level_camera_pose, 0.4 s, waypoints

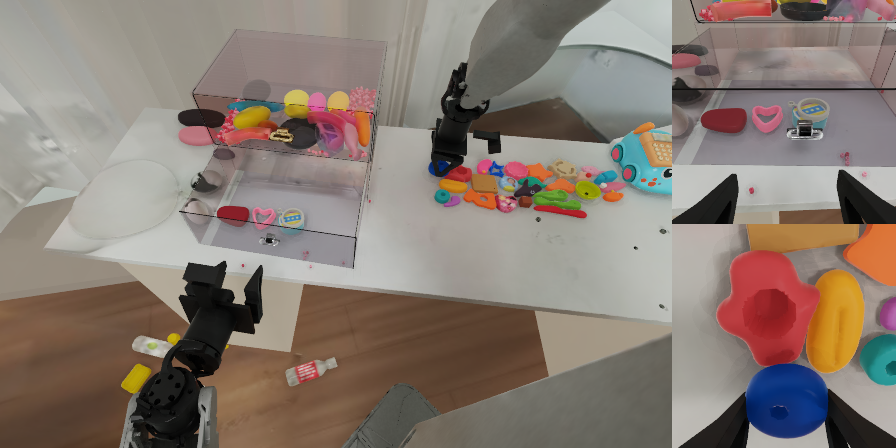R 240 562 551, -2 100 -1, -22 -2 -97, 45. L -159 495 247, 17 25 95, 99 0 -17, 61. Base. Head -45 55. Camera 597, 0 82 57, 100 0 0
R560641388498600499478498403045 L460624312517525595599500483061 B500500500 E500500

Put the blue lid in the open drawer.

R549621379497600501483500401038 L460624312517525595599500483063 B500500499 E501500
